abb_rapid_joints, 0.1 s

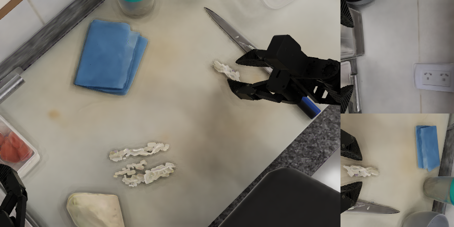R joints 45 -26 -15 -141 -20 46 13, 307 -279 38, 66 24 -71, 34 -94 0, 41. L joints 20 9 6 -139 9 38 -5, 487 232 195, 96 -13 -24, -13 -99 -1, 95. Camera 170 41 1065, 16 -15 -98, -69 -72 0
T_ROB_R: MoveAbsJ [44.7,-25.7,-15.2,-140.7,-19.7,46.0,13.1], vmax, fine, tool0;
T_ROB_R: g_MoveTo 40.9;
T_ROB_L: MoveAbsJ [20.3,8.8,5.8,-138.7,8.8,37.7,-5.3], vmax, fine, tool0;
T_ROB_L: g_MoveTo 94.6;

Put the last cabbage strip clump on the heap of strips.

T_ROB_R: MoveAbsJ [42.6,-26.0,-13.2,-138.4,-19.1,45.4,12.6], vmax, fine, tool0;
T_ROB_R: g_MoveTo 0.0;
